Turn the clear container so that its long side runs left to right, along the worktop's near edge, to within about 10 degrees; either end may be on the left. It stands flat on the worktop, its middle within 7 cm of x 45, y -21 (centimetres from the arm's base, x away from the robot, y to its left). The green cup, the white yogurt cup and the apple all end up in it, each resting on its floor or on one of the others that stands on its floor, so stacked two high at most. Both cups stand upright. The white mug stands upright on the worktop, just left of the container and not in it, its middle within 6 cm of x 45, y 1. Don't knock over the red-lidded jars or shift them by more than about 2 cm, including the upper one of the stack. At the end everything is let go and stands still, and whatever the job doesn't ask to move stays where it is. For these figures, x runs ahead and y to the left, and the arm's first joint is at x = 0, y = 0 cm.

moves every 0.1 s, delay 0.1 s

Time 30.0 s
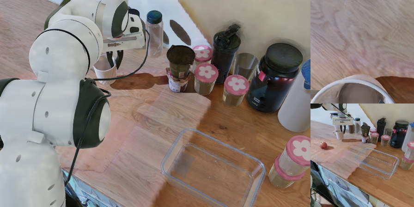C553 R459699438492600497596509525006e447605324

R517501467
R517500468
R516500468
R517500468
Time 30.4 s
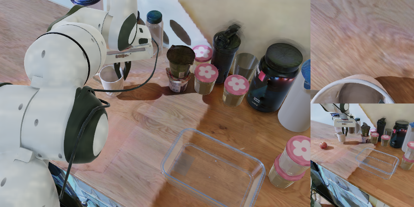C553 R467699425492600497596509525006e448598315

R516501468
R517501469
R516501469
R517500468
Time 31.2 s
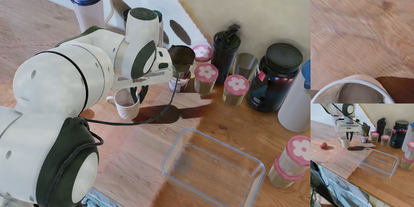C553 R481699399492600497596509525006e448589297

R517500468
R517500468
R516501469
R515502472
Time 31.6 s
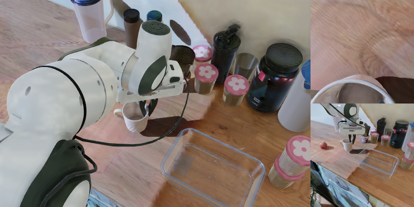C553 R489699387491600497596509525006e447587289

R513502476
R510502481
R506501489
R504505493
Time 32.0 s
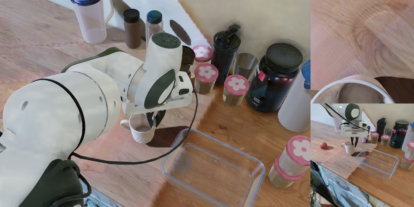C553 R494699378491600497596509525006e446586284

R503508494
R504509493
R504507494
R504505496
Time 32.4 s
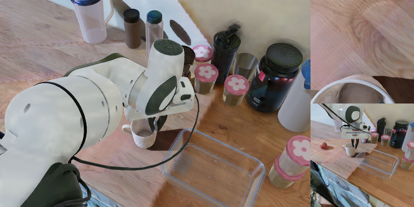C553 R495702375491600497596509525006e446586283

R503506496
R503506495
R503505496
R503503498
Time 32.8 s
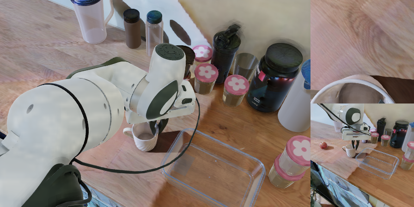C553 R496704373491600497596509525006e446586283

R501502500
R500502500
hold
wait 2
R501500501500500500540
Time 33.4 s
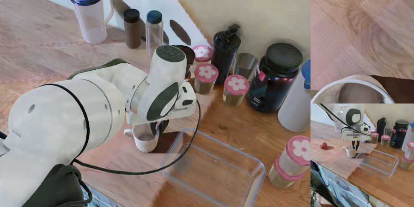C553 R496705373492600497596509525006e446586283

R500500500500500500540
R501486500500500500540
R502473500500500500540
R502463507503506500531
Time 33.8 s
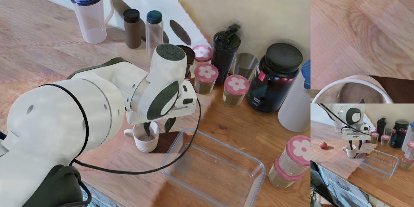C553 R497701374492600498596508525056e446586282

R501466513506512501516
R499478519508516501500
R499482521509517500500
R498486521509517498500
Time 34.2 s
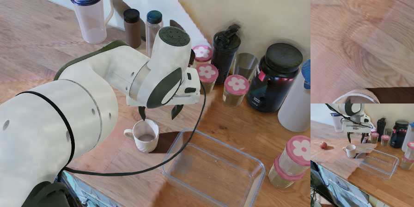C553 R497689380492599509599508508078e444585277

R497487520509517498500
R497489520509517498500
R498490520509517497500
R498491520509518496500
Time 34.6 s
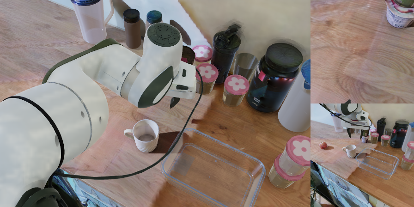C553 R497683389498597523598506483078e442584275

R498491519508518496500
R499492519508517495500
R500492520507517495500
R499493520507518494500
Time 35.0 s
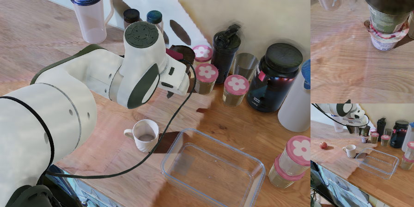C553 R496679398511593534591504459078e439584275

R500493520507518494500
R500494520507518493500
R500495519506518493500
R501493520505518492500
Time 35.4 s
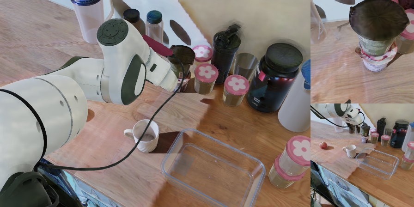C553 R495676406528588539578503437078e438584277

R501493521505517492500
R502496513503511495500
R501497511502509496500
R502496510502510495500
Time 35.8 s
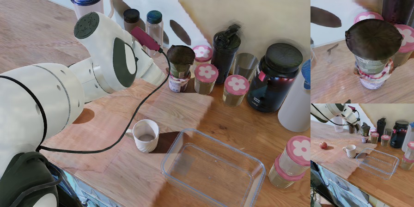C553 R495674413543583537564502423078e438585282

R500496513502510494500
R499498509501507497500
R502497506501506498500
R501497506501506497500
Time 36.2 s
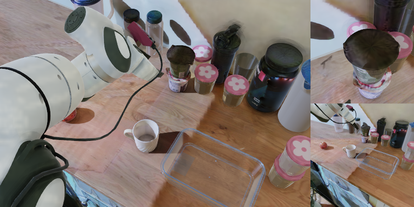C553 R495672416551579533554501416078e439586286

R500499507501506496500
R500498507501506497500
R501497507501506497500
R500498505501503498500
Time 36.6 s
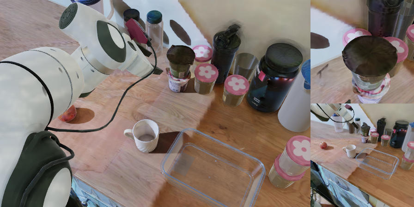C553 R495671419557576530546500411078e440586288

R500501502
hold
hold
hold
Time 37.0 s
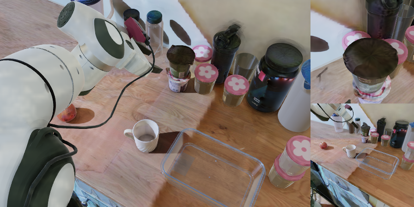C553 R494671420559575530545500411078e442587290

hold
R503511509
R506522518
R516529522
R524524519
R526519514
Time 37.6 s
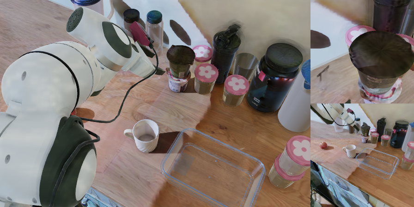C553 R499680425559576529545500411078e448589297

R524521514
R523521514
R522517512
R515512509
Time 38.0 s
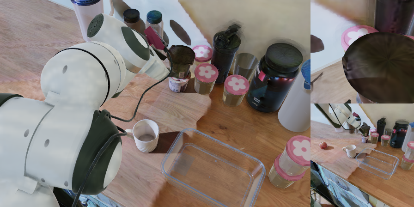C553 R509688430559575530545500411078e455594304

R511510508
R510509507
R510509506
R508507505
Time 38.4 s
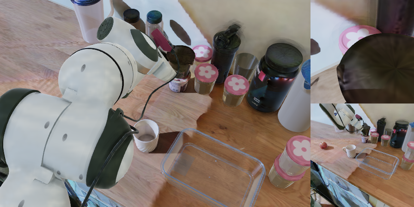C553 R513692433559575530545500411078e459597308

R506504504
R505504504
R505505504
R504504504
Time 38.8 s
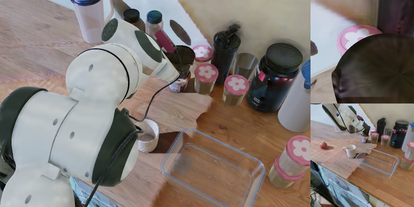C553 R516694434559575530545500411078e461598310

R504503503
R503503503
R502503502
R501502502
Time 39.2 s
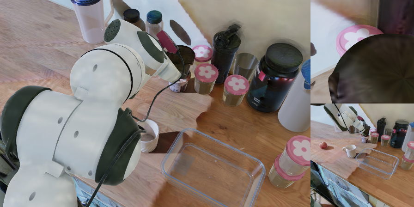C553 R517695435559575530545500411078e462599311

hold
hold
R500500501500501500495
R500501501500501500495
R500501501499500500492
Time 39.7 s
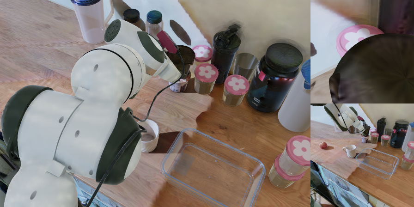C553 R517695435559575530545500411076e462599311

R501500500500500500492
R501500500500500500492
R500500500500500500495
R499500500500500500495
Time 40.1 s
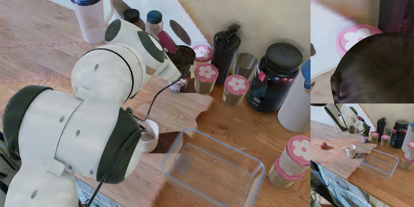C553 R517696435559575529545500411074e462599311

R498485499500500500506
R497471498
R494467494
R492477492
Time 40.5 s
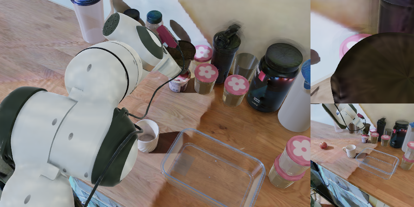C553 R517688435559575530545500411074e460598309

R494493494
R500497497
hold
hold
